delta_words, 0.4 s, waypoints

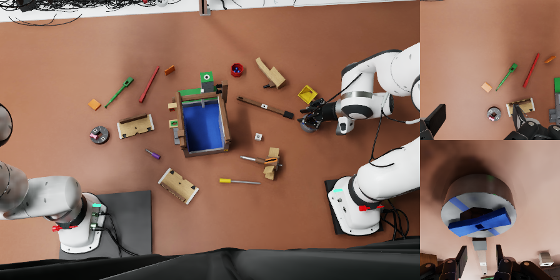R 380 1122 529, -62 75 23, -36 -2 -93, 43. L -540 673 706, 1 100 6, 100 -1 3, 88. Camera 1171, -1 94 35, 100 1 0

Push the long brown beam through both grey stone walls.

R left 8 down 4 away 10 tipaway 2 cw 1 tipleft 3 close 1
